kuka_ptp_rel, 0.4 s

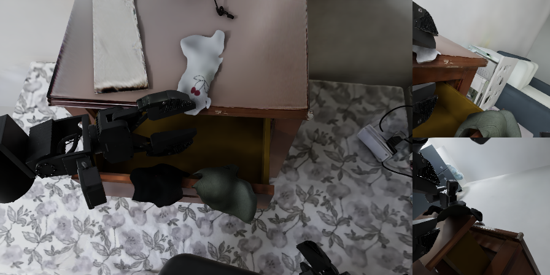R joints 54 -28 6 -117 -71 -15 75, 167 -138 344, 52 65 55, 77 -7 -64, 35. L joints 102 98 95 -124 15 -27 -16, 394 67 488, 28 -94 -19, -45 5 -89, 51. Camera 149 -6 1051, 35 8 -93, 2 -100 -7

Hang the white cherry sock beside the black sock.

R: GRIP(35.5)
L: PTP_REL {A1 -0.08, A2 -0.14, A3 -0.03, A4 -0.09, A5 0.13, A6 0.04, A7 0.09}
L: GRIP(49.6)
